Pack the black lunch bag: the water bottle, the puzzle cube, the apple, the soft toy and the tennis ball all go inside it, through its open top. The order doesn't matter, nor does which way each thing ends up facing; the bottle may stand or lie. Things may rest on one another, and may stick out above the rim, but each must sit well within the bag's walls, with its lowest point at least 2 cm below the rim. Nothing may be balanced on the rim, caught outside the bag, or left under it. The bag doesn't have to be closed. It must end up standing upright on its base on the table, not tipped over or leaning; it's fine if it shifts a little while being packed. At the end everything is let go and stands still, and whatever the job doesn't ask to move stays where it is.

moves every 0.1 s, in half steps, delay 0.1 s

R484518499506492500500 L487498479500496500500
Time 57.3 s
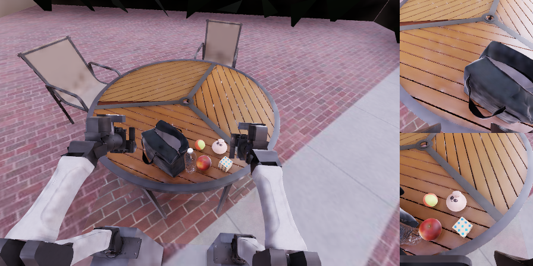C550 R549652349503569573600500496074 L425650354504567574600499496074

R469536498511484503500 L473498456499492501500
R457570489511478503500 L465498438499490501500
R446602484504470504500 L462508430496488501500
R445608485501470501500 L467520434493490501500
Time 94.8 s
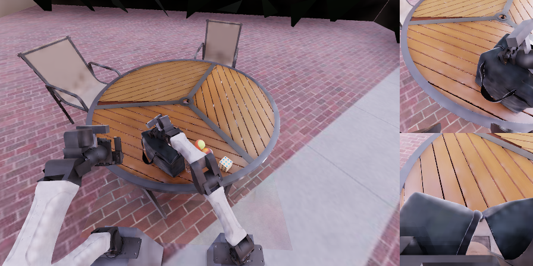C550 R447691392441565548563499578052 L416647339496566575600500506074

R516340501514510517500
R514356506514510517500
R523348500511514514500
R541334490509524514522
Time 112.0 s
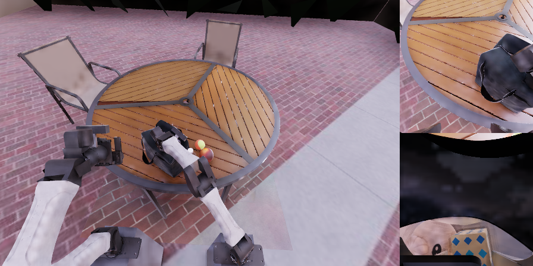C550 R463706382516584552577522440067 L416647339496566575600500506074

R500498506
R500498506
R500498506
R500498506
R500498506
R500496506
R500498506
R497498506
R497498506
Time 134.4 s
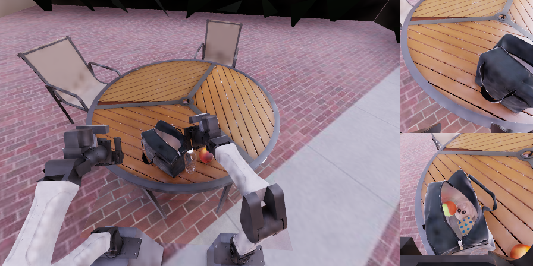C550 R492659365441556558578522558055 L416647339496566575600500506074

R532492467528472486500
R528488471528476488500
R527484473525480491500
R522482477524482493500
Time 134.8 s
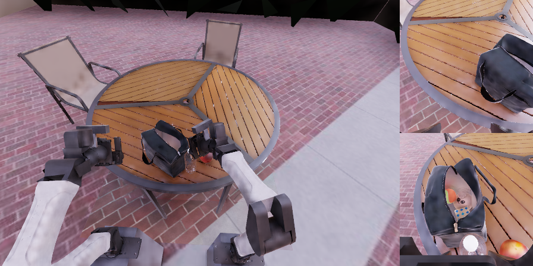C550 R498663360438556555571511569055 L416647339496566575600500506074

R513478484520486497500
R504482490516490498500
R499486496513492498500
R499490499513492498500
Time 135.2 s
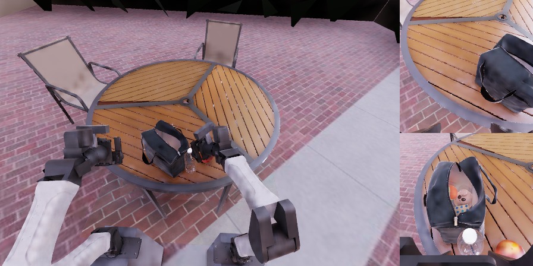C550 R500664358436554555567505574055 L416647339496566575600500506074

R497492500511492500500
R496496499510492498500
R497498497507494499500
R499496499506496500500
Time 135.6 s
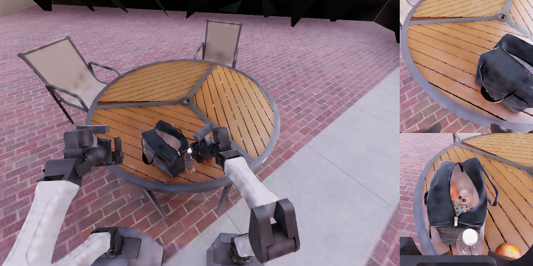C550 R499665358434552554564502576055 L416647339496566575600500506074

R499492499
R499490499
R500490497
R499490499
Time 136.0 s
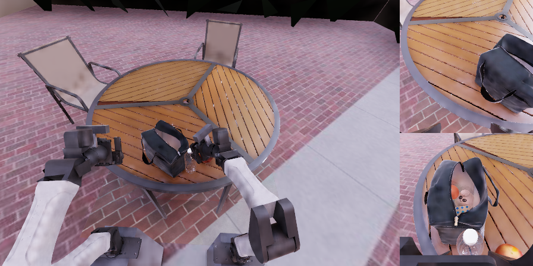C550 R499666358434552554563501577055 L416647339496566575600500506074

R501492499
R501490499
R499490499
R500490500
R501490499
R501490499
R500490500
R500490500
R500490500
R500490500
R501490499
R500490500
R500490500
R500492500
R500490500
R501492499
R501492499
R501490499
R501492499
R501492499
R486508514
R475524529
R476530524
R472532523494502497500
R466516526501502499500
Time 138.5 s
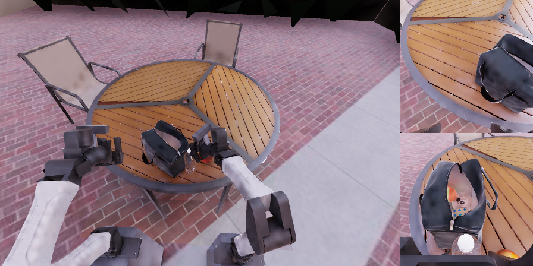C550 R498669362433550555563499578055 L416647339496566575600500506074

R464504531
R473494527
R476490527
R476486527506504503500
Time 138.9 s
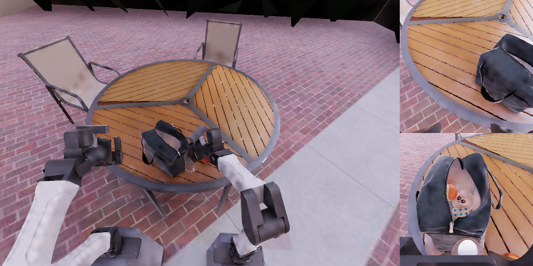C550 R494673364433552554562499578055 L416647339496566575600500506074

R475490526504504501500
R476494521
R479488519503504503460
R483482517504504501460
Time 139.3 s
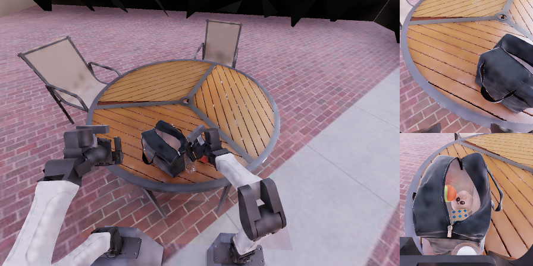C550 R492675366433551554562499578048 L416647339496566575600500506074

R486478514504504501460
R489480514504504501475
R490480516504504501476
R489480514504502501477
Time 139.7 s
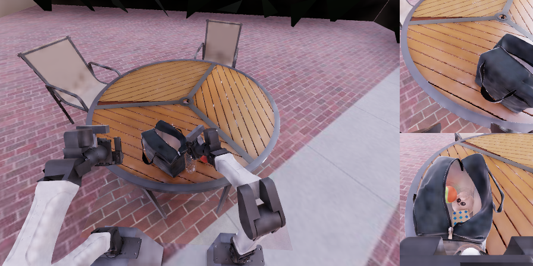C550 R491675366433551554562500578025 L416647339496566575600500506074

R490480516504502501477
R493472510506504503490
R497466506507504501490
R497468506507504501490
R497468506507504501490
R499468507507504501490
R497468506507504501490
R497468506507504501490
R497468506506504503490
R497468506507504501490
R497468506507504501490
R499468507507504501490
R497468506507504501490
R497468506506504503490
R497468506506504503490
R497468506507504501490
R497468506507504501490
R499468507507504501490
R499468507507504501490
R497468506507504501490
R497468506507504501490
R497468506507504501490
R497468506507504501490
R497468506507504501490
R497468506506502503490
R497468506506502503490
R496468507506502503490
R496468507507502504490
R511438506509504503490
R524410504510506501490
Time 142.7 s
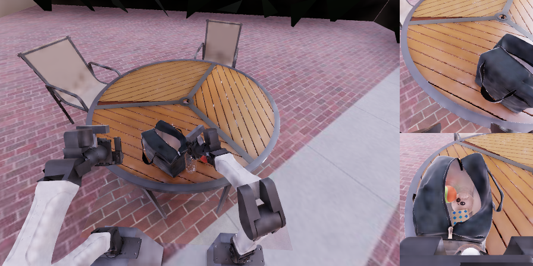C550 R492675366434552554563500577025 L416647339496566575600500506074

R537372494508508500490
R538336493513506501490
R524342510523504505490
R496338524524500504490
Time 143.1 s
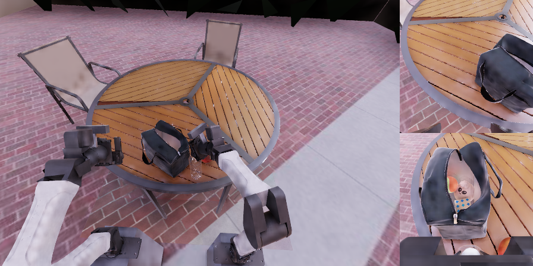C550 R497668360439561551567504574024 L416647339496566575600500506074

R475352523513498501490
R473346516508500500490
R468338522514500503490
R465336522516502504490
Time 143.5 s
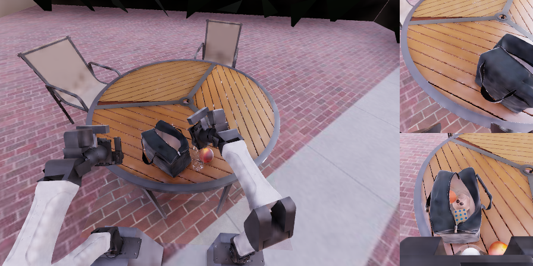C550 R497646360442561553568501573024 L416647339496566575600500506074

R463336523516504507490
R440356539521506513490
R419376552526506517490
R407432555520506520490
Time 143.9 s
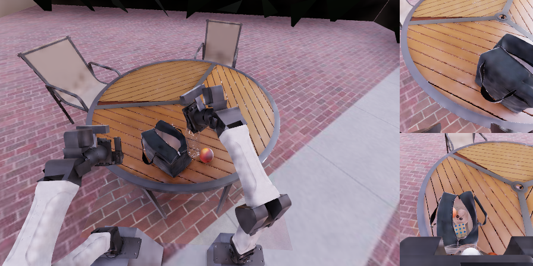C550 R491621364442556559569496572024 L416647339496566575600500506074

R410478549513506518490
R441500535504506513490
R454524533503510511490
R459538536504512513490
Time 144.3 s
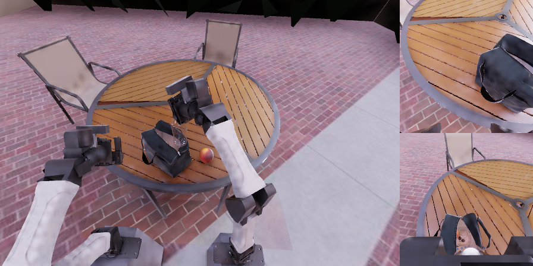C550 R478618370439547564571496571024 L416647339496566575600500506074

R468558533501512507490
R483568517493512501490
R487560516493512501490
R503548520500514503490
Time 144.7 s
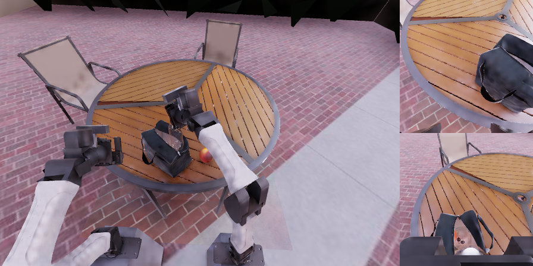C550 R474632375443549566575498566024 L416647339496566575600500506074

R517546522503514506490
R524556515501512504490
R526550505503508506490
R520528503507504507490
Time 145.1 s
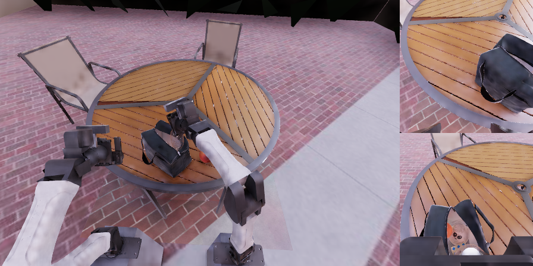C550 R475649378447553566578499562024 L416647339496566575600500506074

R520512503511504508490
R513508504511502508490
R509518506509502508490
R507518507506502506490
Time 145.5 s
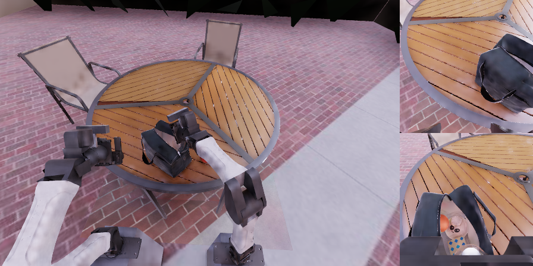C550 R476661378448554567579499562024 L416647339496566575600500506074

R504528507506502506490
R504540510504502504490
R506536508
R504538507
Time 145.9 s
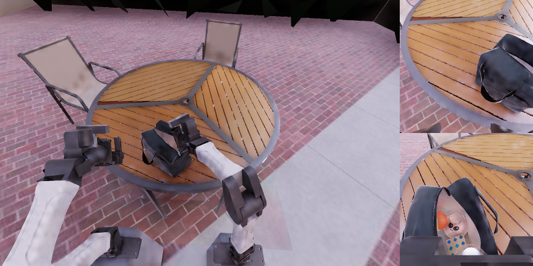C550 R476669378448553567579499561024 L416647339496566575600500506074

R502538513
R504550507497500500490
R507558501491500497490
R508560497487502496490
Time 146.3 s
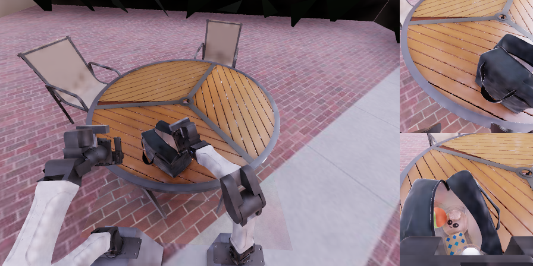C550 R476674377448552567579499561024 L416647339496566575600500506074

R510564496486502494490
R510566496486500494490
R503540500494500500490
R496516507503498503490
R497518506
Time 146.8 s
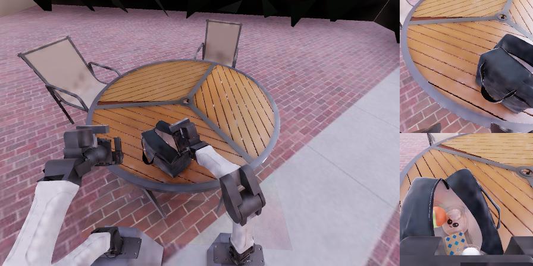C550 R476674377448552568579499561024 L416647339496566575600500506074

R499520504
R499520504
R500520503
R500520503
R500520503
R500520503
R500520503
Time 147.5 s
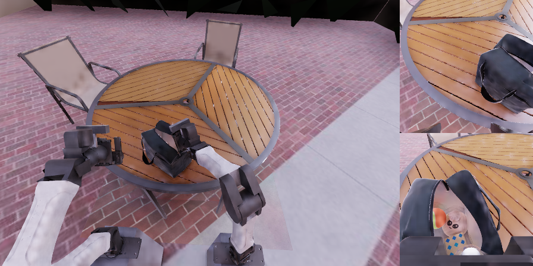C550 R476674378448551568579499561024 L416647339496566575600500506074

R500520503
R500518503
R501518501
R500518500
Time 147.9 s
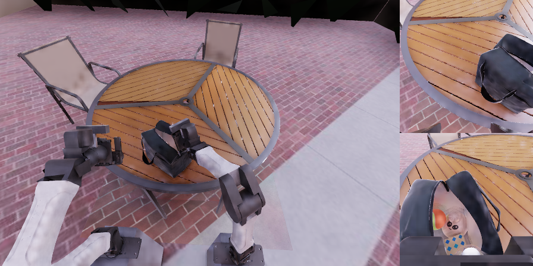C550 R476674378447550569579499561024 L416647339496566575600500506074

R500518500
R500518500
R501518501
R501518501
R500518500
R501518499
R501518499
R503518500
R501518499
R501518499
R501518499
R501518499
R501518499
R501518499496500499523
R501518499496500499523
R501516499496500499521
R503512497
R503504497
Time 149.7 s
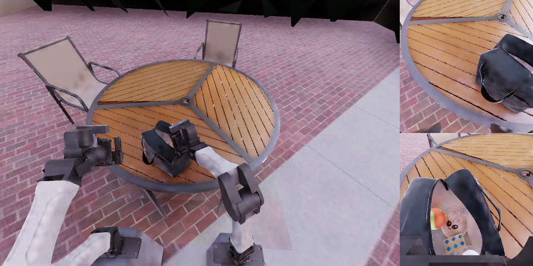C550 R476676379447550568579499561046 L416647339496566575600500506074

R503502497
R501502496
R503504497
R504464493503500503500
R506426489507500504500
R510404484509500506500
R508374486513502510500
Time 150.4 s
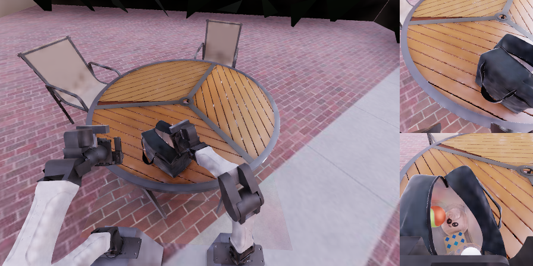C550 R477677377448553567579500561045 L416647339496566575600500506074

R527374481511506508500
R548390474506510506500
R570420474503514506529
R585442479506518506529
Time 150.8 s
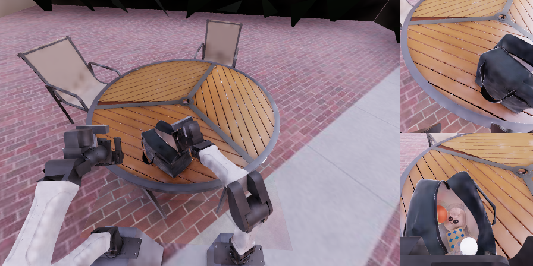C550 R481667374450553568580500560052 L416647339496566575600500506074

R583464475503516506516
R580492469500516503500
R577502467499516501500
R577506464499516501500
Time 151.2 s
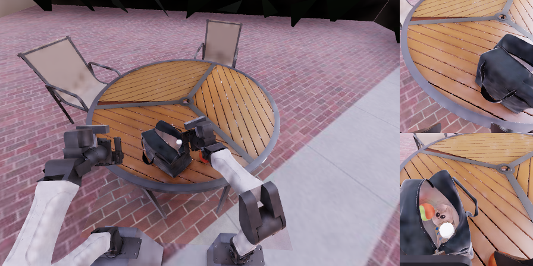C550 R495665371456553572586500552074 L416647339496566575600500506074

R552492473500510503500
R548496477503510503500
R549508475503512503500
R562524468500514500500
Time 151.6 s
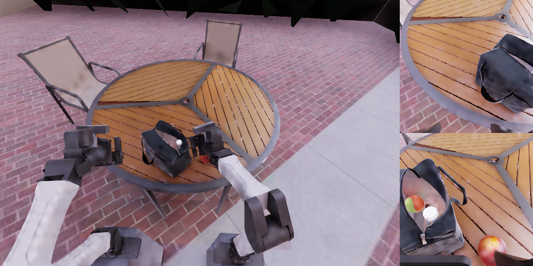C550 R505670368461555574589501546074 L416647339496566575600500506074

R555540475497514500500
R544548484496512499500
R535556487496510499500
R527546490496510499500
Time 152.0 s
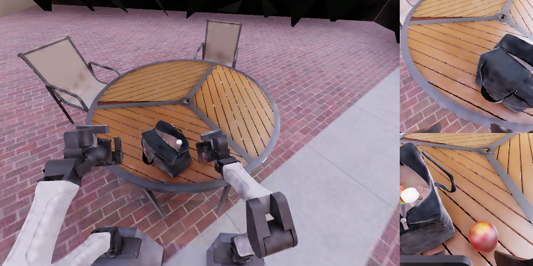C550 R513678365466556576592501540074 L416647339496566575600500506074

R528562486493510499500
R531572486496510499500
R534582483494512497500
R531582480494510497500
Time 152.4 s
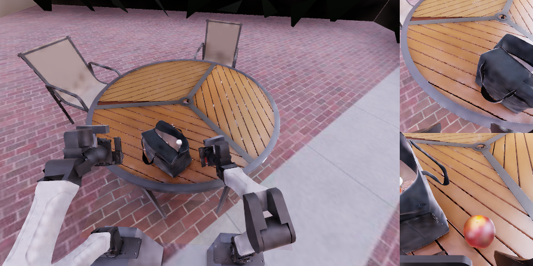C550 R517688365469555577593501537074 L416647339496566575600500506074

R524570484497510497500
R521556487499510499500
R518546490499508499500
R518536490499508499500
